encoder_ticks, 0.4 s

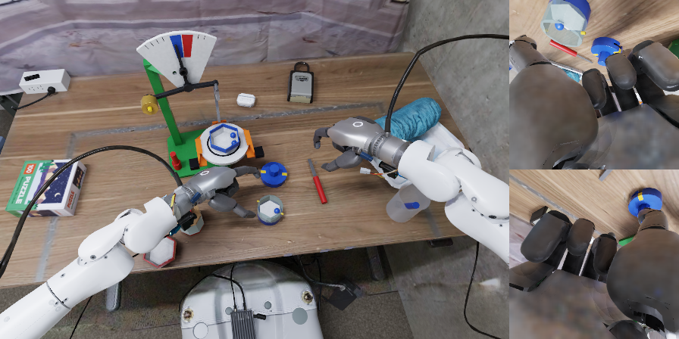R joints -79 -59 11 -125 -28 4 29, 477 -224 161, 15 21 -96, -98 -10 -18, 43, tips -48 -138 237, -45 -191 238, -14 -136 142, 7 -136 145, 23 -142 130. L joints 46 55 45 -121 12 6 -7, 416 -36 104, -15 -65 -75, 97 -23 0, 92, tips -48 114 231, -50 222 232, -12 139 144, 10 141 147, 28 145 133. Camera 98 -4 788, 50 -7 -86, -13 -99 0
1152,1372,2178,628,1725,2097,2378,43,-48,-138,237,-45,-191,238,-14,-136,142,7,-136,145,23,-142,130,2575,2668,2561,668,2180,2122,1964,92,-48,114,231,-50,222,232,-12,139,144,10,141,147,28,145,133

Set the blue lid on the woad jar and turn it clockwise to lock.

1329,1397,2003,785,1809,2188,2372,45,-47,-139,237,-45,-191,238,-14,-136,142,7,-136,145,23,-142,130,2575,2668,2561,668,2180,2122,1964,94,-48,114,231,-50,222,232,-12,139,144,10,141,147,28,145,133
